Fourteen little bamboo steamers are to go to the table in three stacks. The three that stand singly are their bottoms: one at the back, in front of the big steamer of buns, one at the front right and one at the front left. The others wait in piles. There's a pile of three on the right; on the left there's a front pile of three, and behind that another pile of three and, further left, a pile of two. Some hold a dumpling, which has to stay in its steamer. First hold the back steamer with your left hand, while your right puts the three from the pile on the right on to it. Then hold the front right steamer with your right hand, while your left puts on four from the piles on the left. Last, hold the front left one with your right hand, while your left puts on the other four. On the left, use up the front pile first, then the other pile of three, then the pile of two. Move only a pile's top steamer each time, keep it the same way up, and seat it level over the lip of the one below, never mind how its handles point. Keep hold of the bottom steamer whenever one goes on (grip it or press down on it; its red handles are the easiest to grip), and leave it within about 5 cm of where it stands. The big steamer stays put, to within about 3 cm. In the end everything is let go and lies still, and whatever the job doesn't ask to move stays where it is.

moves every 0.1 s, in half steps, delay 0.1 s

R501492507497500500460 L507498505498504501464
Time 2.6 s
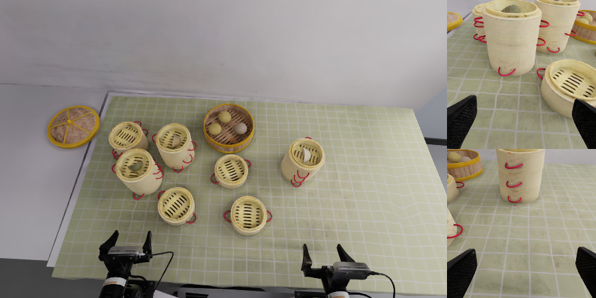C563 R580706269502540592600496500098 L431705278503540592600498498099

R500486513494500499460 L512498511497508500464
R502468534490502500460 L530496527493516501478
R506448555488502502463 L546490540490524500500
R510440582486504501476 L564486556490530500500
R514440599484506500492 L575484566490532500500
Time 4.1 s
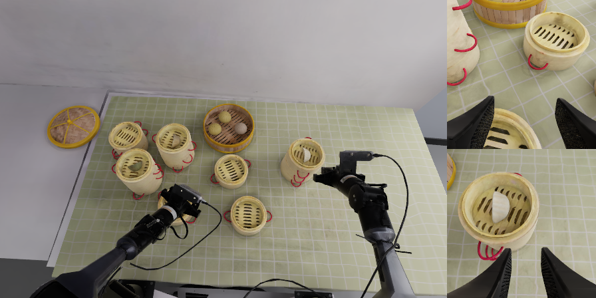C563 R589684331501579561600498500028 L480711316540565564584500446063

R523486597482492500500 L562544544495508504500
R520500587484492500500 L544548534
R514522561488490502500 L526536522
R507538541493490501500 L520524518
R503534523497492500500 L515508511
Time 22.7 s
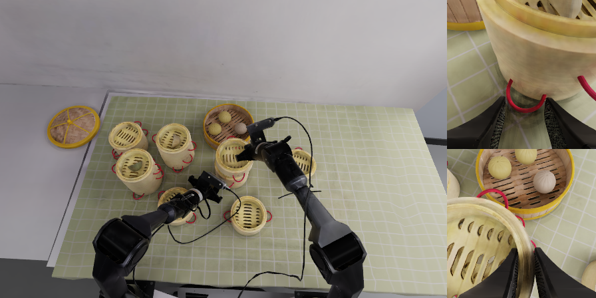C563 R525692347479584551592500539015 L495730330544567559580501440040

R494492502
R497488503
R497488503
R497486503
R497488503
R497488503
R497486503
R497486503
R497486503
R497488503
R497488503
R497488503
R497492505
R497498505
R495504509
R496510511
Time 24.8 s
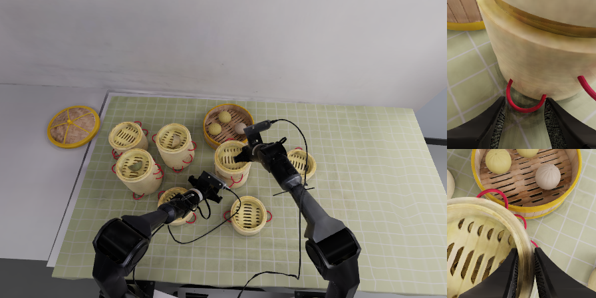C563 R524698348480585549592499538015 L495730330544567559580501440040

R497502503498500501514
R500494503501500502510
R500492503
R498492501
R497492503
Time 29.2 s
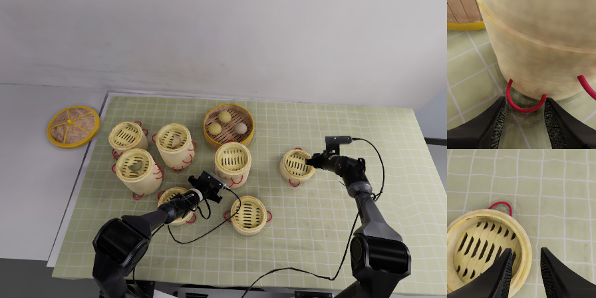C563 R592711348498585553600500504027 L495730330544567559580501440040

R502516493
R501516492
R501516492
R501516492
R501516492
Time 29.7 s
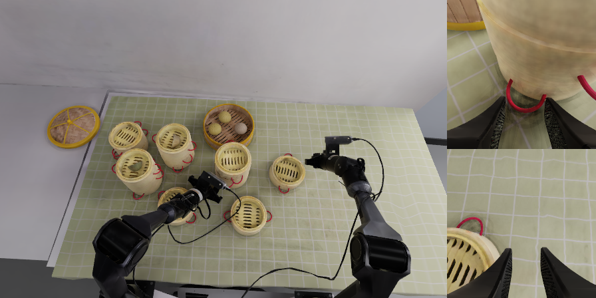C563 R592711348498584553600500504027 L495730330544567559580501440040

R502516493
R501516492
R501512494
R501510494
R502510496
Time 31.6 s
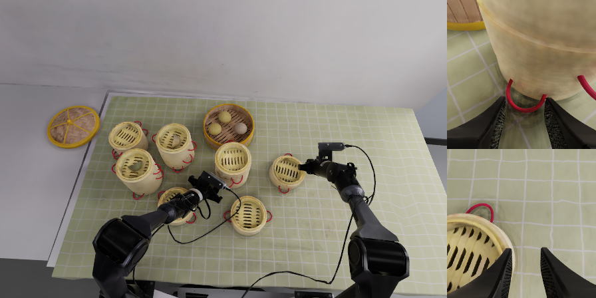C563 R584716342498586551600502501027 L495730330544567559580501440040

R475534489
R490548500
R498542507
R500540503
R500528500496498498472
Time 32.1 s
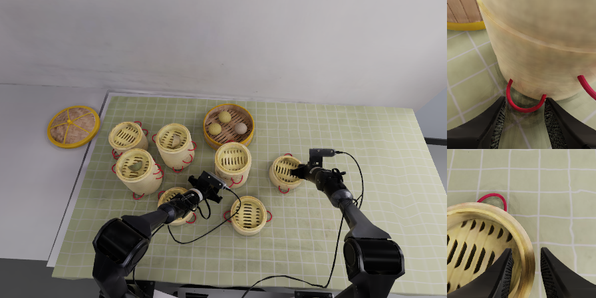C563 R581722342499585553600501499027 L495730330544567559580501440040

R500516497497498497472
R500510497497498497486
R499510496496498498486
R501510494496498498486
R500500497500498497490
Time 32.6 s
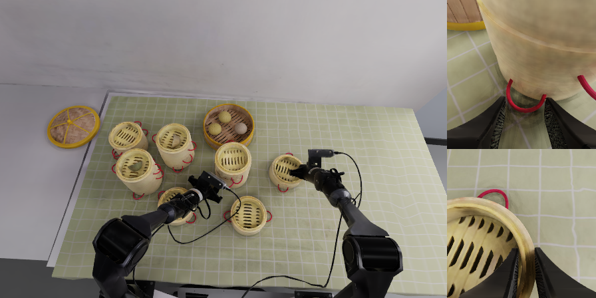C563 R581724342499585553600501500015 L495730330544567559580501440040

R500490500503500497490
R501468502507500499490
R501448504512500498490
R492418506513496497490
R481398508512494498490
R457378507503488500490
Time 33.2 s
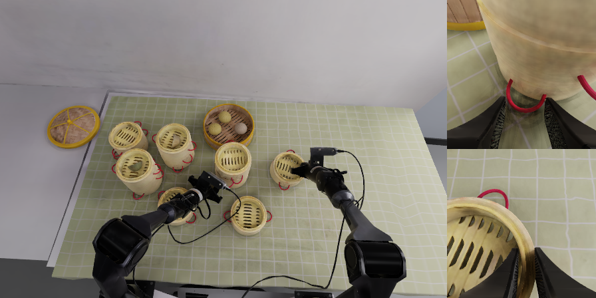C563 R581715343499582557600501500015 L495730330544567559580501440040

R438362507498484501490
R420356504498480504490
R412360500497476505490
R399374500499474506490
R388386499501472504490
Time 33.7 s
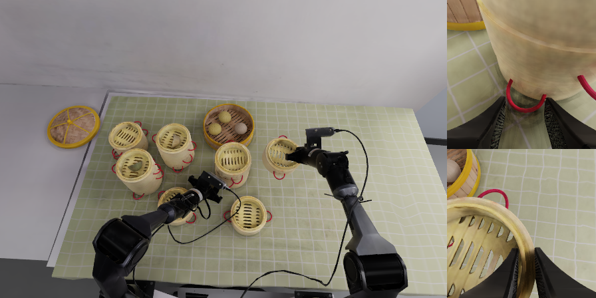C563 R566689346490582556599503513015 L495730330544567559580501440040

R372412499498472501490
R364434498497472500490
R367456498499474498490
R375466499503478497490
R395484501505484496490
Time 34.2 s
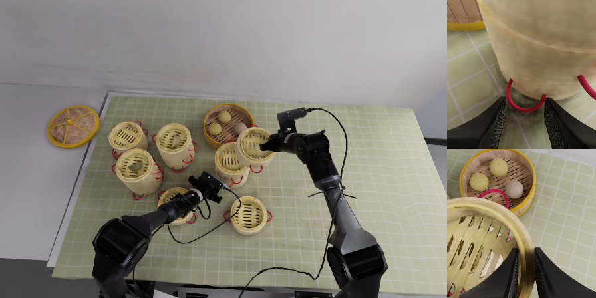C563 R538675347478582553594504533015 L495730330544567559580501440040

R410496501503486495490
R440518500499492493490
R464534501496496493490
R484532500495500494490
R493524501
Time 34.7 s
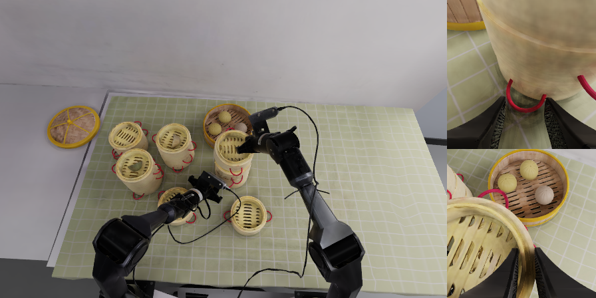C563 R524679347477583550592502540015 L495730330544567559580501440040

R500512500
R503504500
hold
R501494502
R501494502
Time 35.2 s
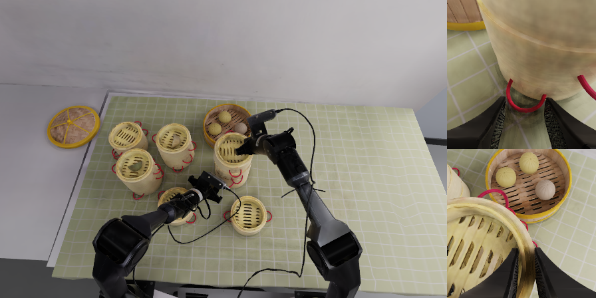C563 R524681347478584550592501539015 L495730330544567559580501440040

R501494502
R501494502
R500494500
R500494500
R501494502
R501494502
R500494500
R500494500
R503502503
R504508505500502497490
R505516506497502497490
R508520506
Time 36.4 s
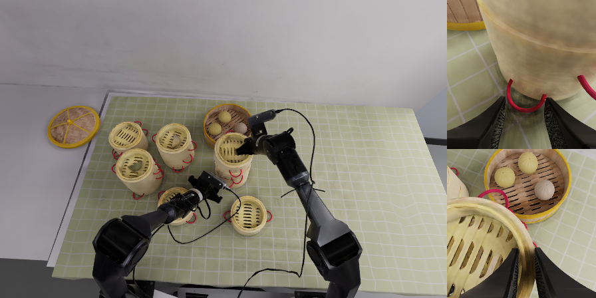C563 R524682348479584550592501538015 L495730330544567559580501440040

R505526506495502497490
R502528506495500497490
R502520506496500495514
R503508503499500498514
R504498502500500500511
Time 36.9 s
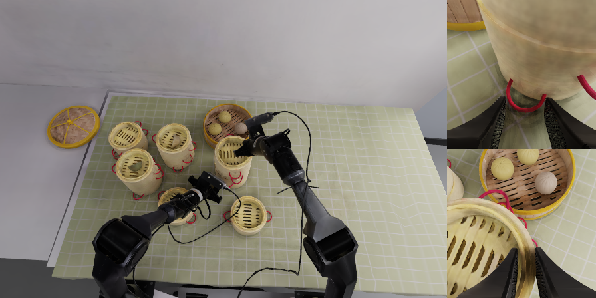C563 R524688348480586547592501538026 L495730330544567559580501440040

R504496502
R504496502
R504496502
R504496502
R504496502
R503498500
hold
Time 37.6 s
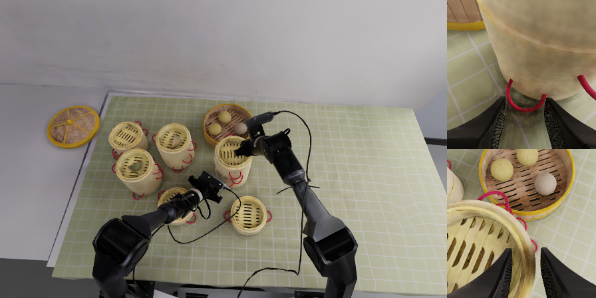C563 R524687348480586547592501538027 L495730330544567559580501440040

hold
R502488499502500499500 L500500500500500500524
R503478500503502500500 L500500500500500500524
R503452497508500504534 L494496489500500500520
R503430495514500504534 L488492482
R503426479519500505520 L475480466502500499466
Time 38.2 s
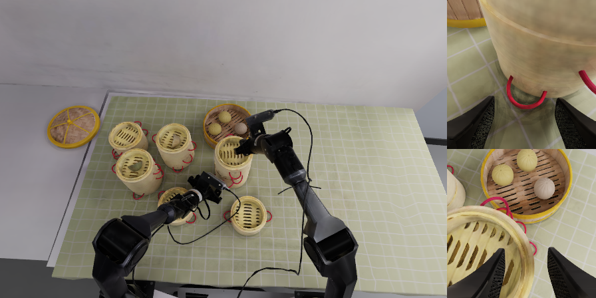C563 R524682349479584550592501538058 L494731328543569558580500440062

R505428465525500505500 L467466457502500499466
R511458447528500506500 L474444475503498500480
R509488436529498504500 L482430494501494504500
R511516426529496504500 L483404517495488507500
R515528423531494503500 L479384531492484509500
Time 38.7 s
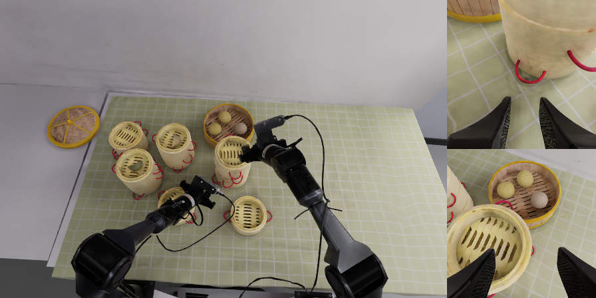C563 R527675338476573564593498538061 L487721324539571559582503443029

R518538421534490506500 L449378526488480507500
R519544419535486508500 L419386515485478507500
R521556418533480509500 L388406502484478506500
R522566417532474510500 L373418493484476503500
R523558434528474508500 L370418490486478501500
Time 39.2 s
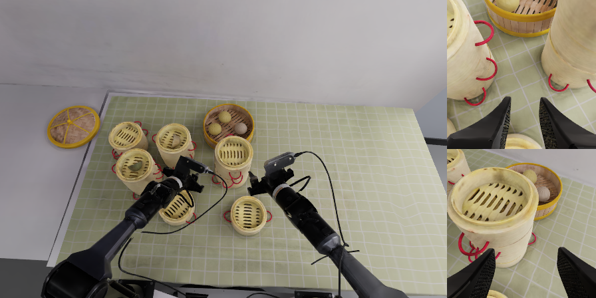C563 R532686321466557575589494545061 L470700327525579556590502457029

R519544451518476506500 L418440495492486499500
R521546449515472509500 L421436495493486501500
R526558437510464510500 L419434496493486501500
R531572425509456508500 L404428496493482501500
R533566424504452507500 L413442499493484501500
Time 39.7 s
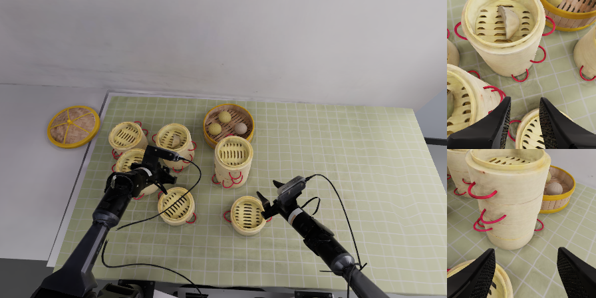C563 R540698310449546573580493560061 L449687326517583553595500469029

R532560422499446506500 L426460501494486499500
R535560422494446502500 L455494508497488500500
R537560423490446503500 L476520515499492498500
R534558431488454505500 L496528517500494500500
R530554439490458503500 L498530517
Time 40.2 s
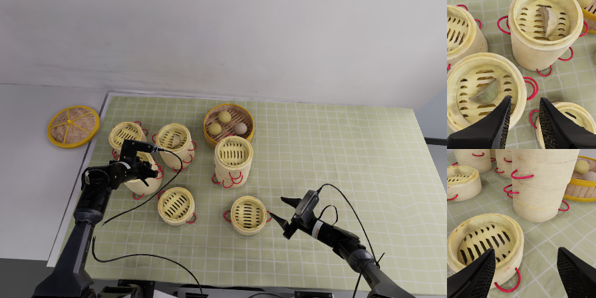C563 R548708299428544553559497581061 L439685327512585551597500476029

R514550463496470501500 L501518514
R498550481498480501500 L502508512
R488540495501490502500 L500502510
R487530500 L501502507
R491516502 L501502507
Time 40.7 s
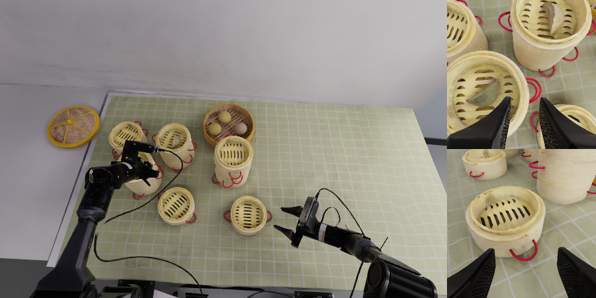C563 R551717293420545540545501589061 L438688328512585551597500478029

R492510499 L501502507
R495506497 L501502507
R495506497 L501500507
R495506494 L501500507
R495506494 L501500507
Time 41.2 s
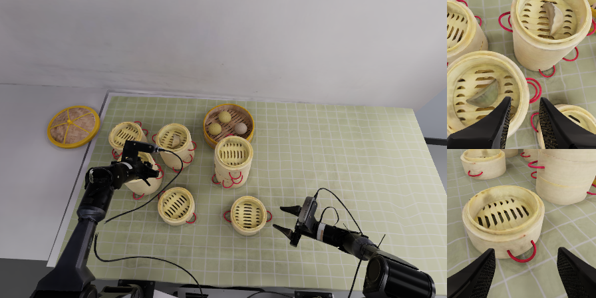C563 R550718294420544540545500590061 L438688328512585551597500478029

R496506495 L502502506
R496506495 L502502506
R496506495 L502500506
R493506495 L502500506
R493506495 L502500506
R496506495 L502500506
R496506495 L502500506
R496504495 L502500506
R496504495 L501500504
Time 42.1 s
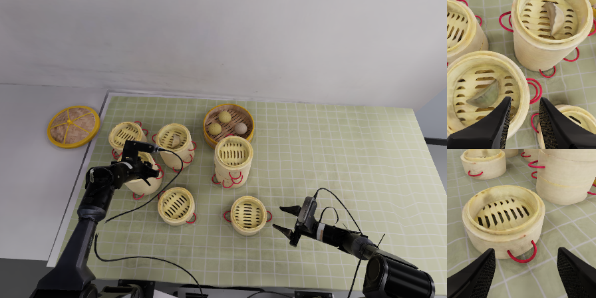C563 R550718294420544540544500590061 L438688328511585551598500478029

R496504495 L501498504
R496504495
R496504495
R496504495
R493514495496502498500 L501506504
R491522495496504495500 L502514506
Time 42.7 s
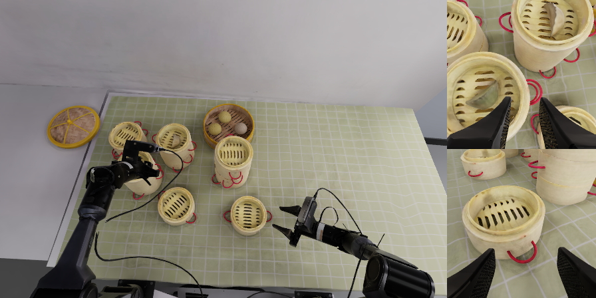C563 R549718294420544540545500590061 L438689329511585551598500478029

R485538497494506492500 L503534510500498500500
R482548500494508489500 L503554513
R484550503495508491500 L503560513497496500500
R487546506496506493500 L502558512
R489536506 L502540506
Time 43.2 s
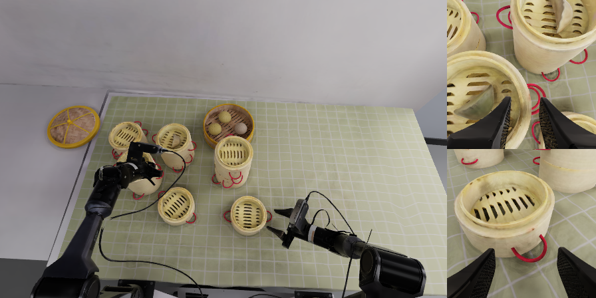C563 R546727293424549541548501588061 L439698331511585551598500480029

R491526505 L501528504
R494516502 L500514500500498500472
R497508500 L500508497500500500472
R500506497 L500506497500500500486
R500504497 L502506496500500500487
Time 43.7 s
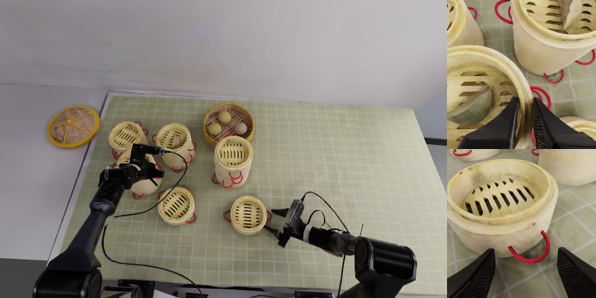C563 R545730294424550542549501587061 L439700332510585552598500481015

R500504497 L499506496500500500487
L499496496503500500490
R500502497 L501486494506500501490
L499464493510500500490
L501444492516500500490
L514434486517504499490
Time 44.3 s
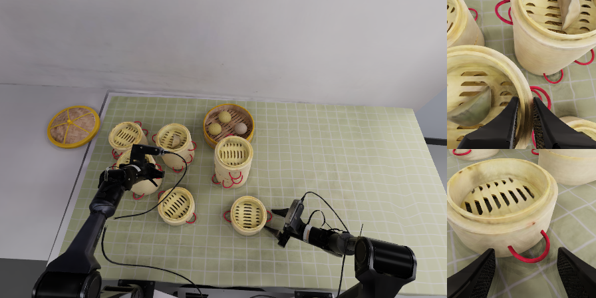C563 R545730294424550542549501587061 L439698332510583554598500481015

L528436477516508500490
L560454456504516502490
L584470439495522504490
L604486425490528503490
L610494420490530503490
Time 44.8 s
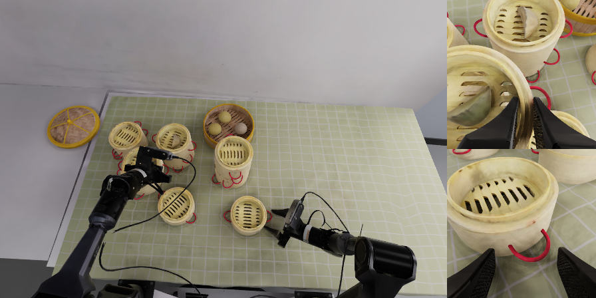C563 R545730294425551542549501587061 L453690324516582555595501469015

L614498419491532502490
L616498420496532501490
L614498422497534500490
L615498423499534496490
L614500422499534496490
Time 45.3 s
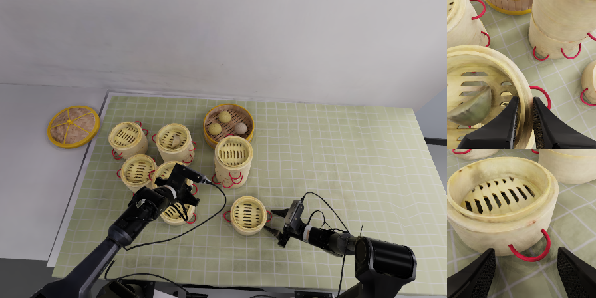C563 R545730294425551542549501587061 L479692308528585544585500447015

L614502422499532496490
L618506426502532496490
L621510429500532497490
L624506437503534497490
L626502443505534496490
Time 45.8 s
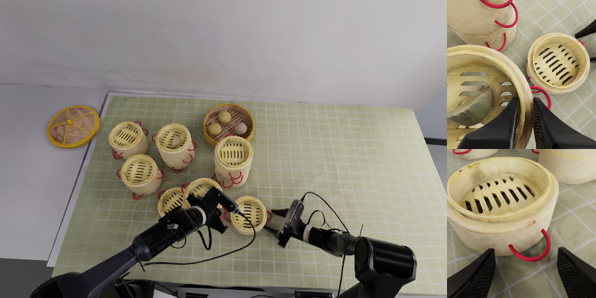C563 R545730294425551542549501587061 L503695291538586534569498428015

L628500460506536495490
L626500474508536494490
L613508490509534492490
L600516498509530492490
R500500500500500500460 L570528500506520495490
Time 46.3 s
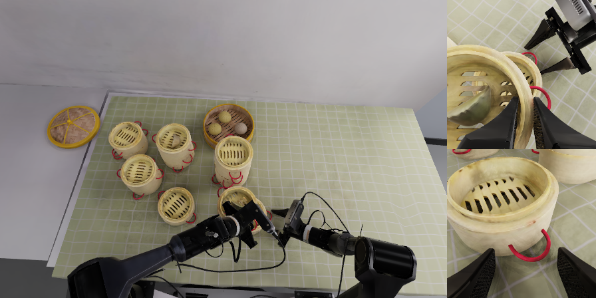C563 R545730294425551542549501587061 L527700286547584527551499414015

R500500500500500500460 L546536496505512496490
R500500500500500500460 L525528495503506495490
R500500500500500500462 L515518496503504495490
R500500500500500500462 L507508496
R500500500500500500462 L504500499
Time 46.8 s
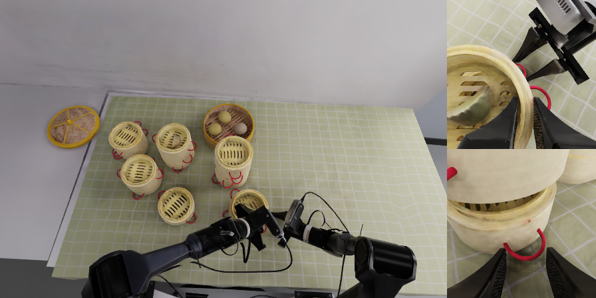C563 R545730294425551542549501587038 L533707285549583525546500411015

L503494500
L503494500
L501494502
L501494502
L501492502
L503492500
L503494500
L501494502
L501492502
L501492502
L501492502
L502496499
L502498499500502500490
L502502499
L502506496500502503490
L500514497498502504490
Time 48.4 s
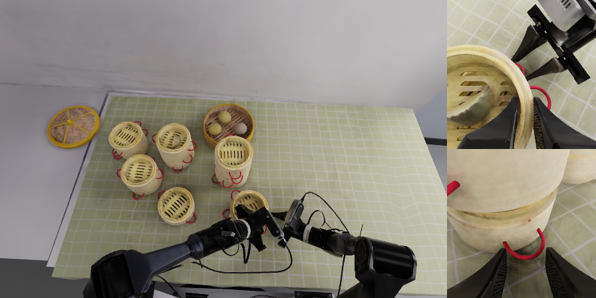C563 R545730294425551542549501587037 L533708285549584525546500411015

L500520497499502506490
L500512497500502503515
L500502500501502502515
L500498500500502500511
hold
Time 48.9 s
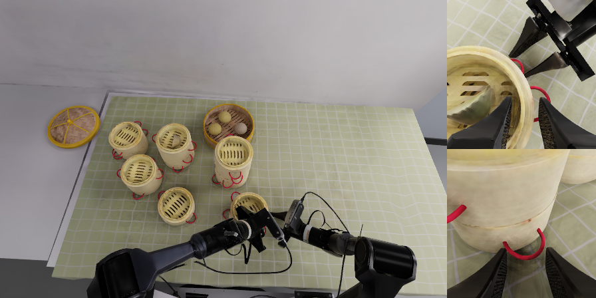C563 R545730294425551542549500587037 L533711284547585524546500411028

hold
hold
hold
hold
hold
hold
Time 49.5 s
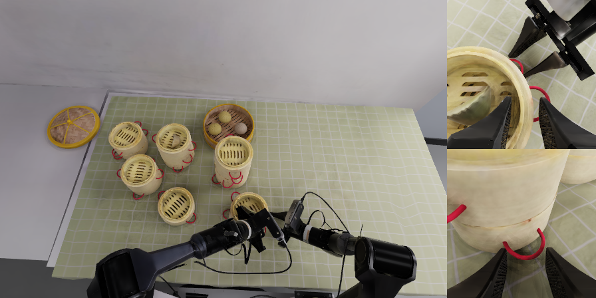C563 R545730294425551542549500587037 L533711284547585524545500411028

L498486501502498499500
L498474501503498495500
L498448501507500489500
L497424500507500484500
L479420509507494484500
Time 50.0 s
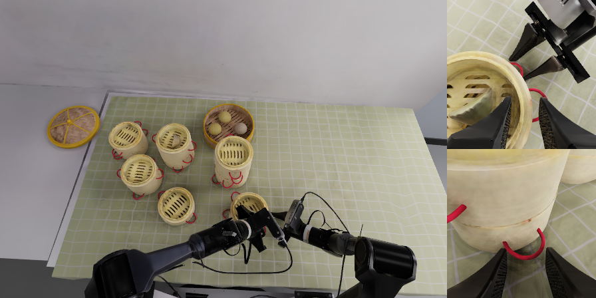C563 R545730294425551542549500587037 L533705285551582525545500411028

L460428520507488486500
L420450538502478493500
L385470553497468500500
L365484562495462504500
L356490564494460505500
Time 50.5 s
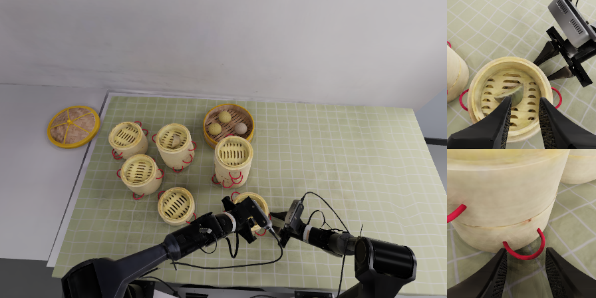C563 R545730294425551542549500587037 L519694293551579535558499418028

L355492563494458505500
L355494563495458507500
L356494559494458505500
L357496556494458505500
L357498553494458505500
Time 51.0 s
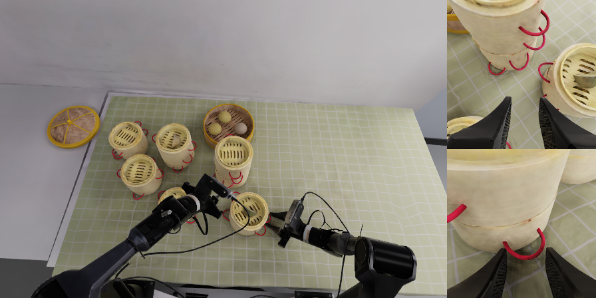C563 R545730294425551542549501587037 L489692308536581546580498440028

L357502550494458505500
L357504550494458505500
L357504550495458504500
L362504549495460504500
L366502551496462501500
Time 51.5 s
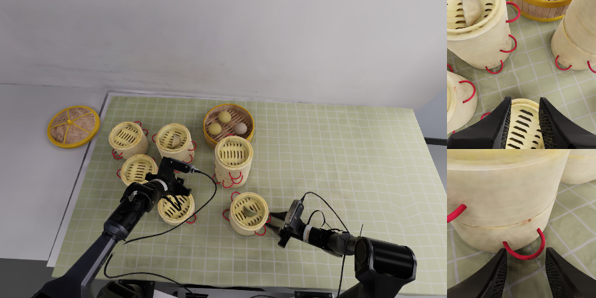C563 R545730294425551542549501587037 L459693320518583552595500468028

L383510550496466501500
L398522545494468502500
L431540536494476502500
L459550531497482500500
L481544524500488500500
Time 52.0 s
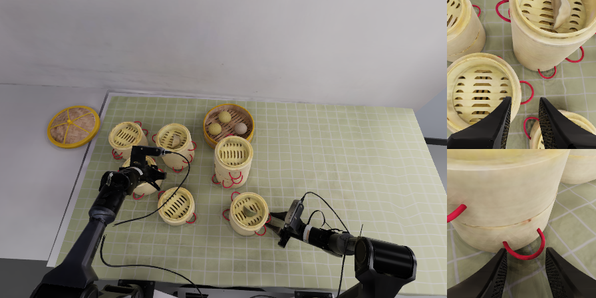C563 R545730294425551542549501587037 L440697329507585552599499489028

L490536513501492502500
L494524505
L496514501
L499510498
L497510497
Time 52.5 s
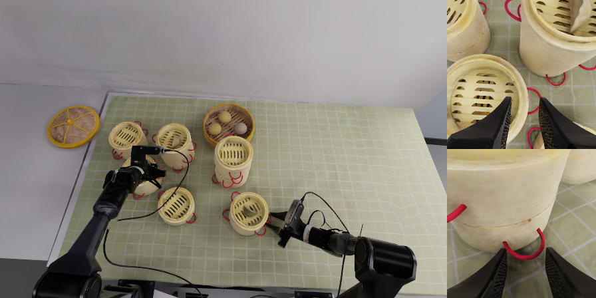C563 R545730294425551542549501587037 L439700331505584553600499492028

L500510497
L500510497
L500508497
L500508497
L500508497
L500510497
L500510497
L500508497
L500506497
L500506497
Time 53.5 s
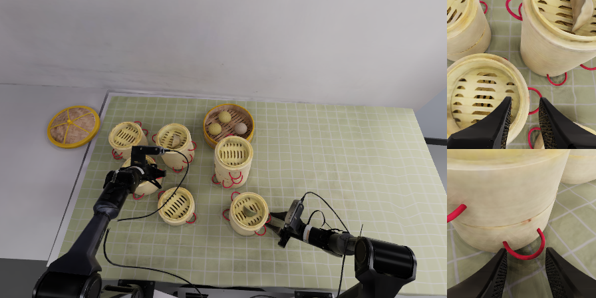C563 R545730294425551542549501587037 L439701331504585553600500492028

L500504497
hold
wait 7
L501514504
L501528507
L500548513
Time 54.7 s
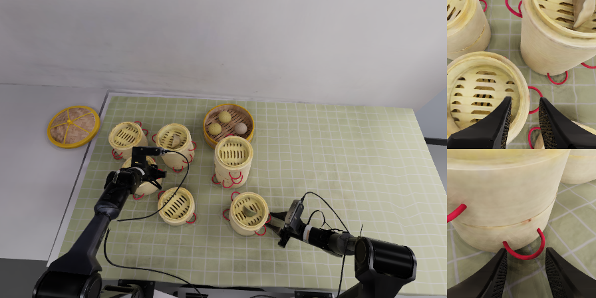C563 R545730294425551542549501587037 L439703331504585553600500492028

L501564514
L500554513
L500538510
L499518506500498500472
L500506503500498500472
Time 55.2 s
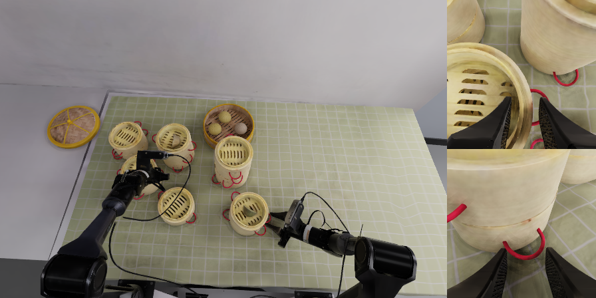C563 R545730294425551542549501587037 L439713333504585553600500492015

L498504501500500500486
L500504500498500501486
L500502500498500501486
L500492503503500500490
L500480503504500499490
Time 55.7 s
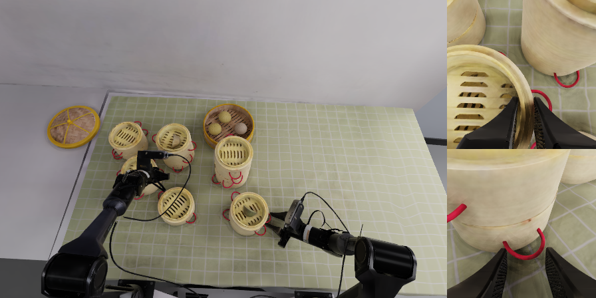C563 R545730294425551542549501587037 L439713333503585553600500493015

L500460503512500498490
L500438503517500499490
L515424493517506499490
L530422483514510499490
L563432456504520502490
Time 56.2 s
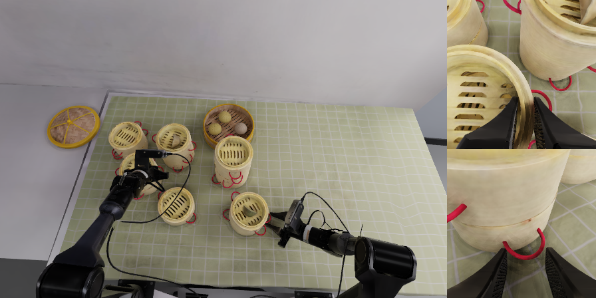C563 R545730294425551542549501587037 L441705333505581558600500491015

L584440436497528505490
L601446422492534506490
L606450418492536506490
L609450421497538503490
L611448424499540498490
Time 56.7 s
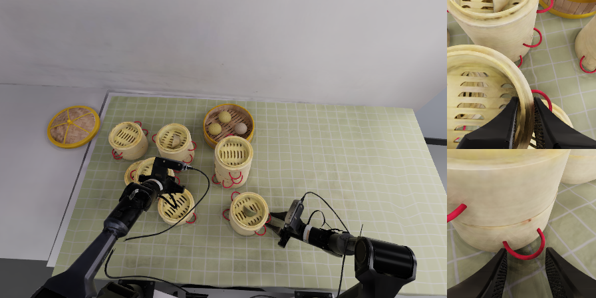C563 R545730294425551542549501587037 L460697319515584552595502470015

L613448430502540496490
L616450430503540495490
L619452431505540496490
L619452428505538496490
L619452428505536496490
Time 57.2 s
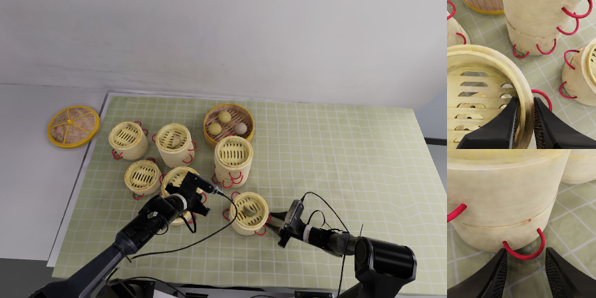C563 R545730294425551542549501587037 L487690302532584544581500441015

L618458429506536498490
L620468432504538499490
L620472435503538500490
L620478448503540500490
L619484459502540499490
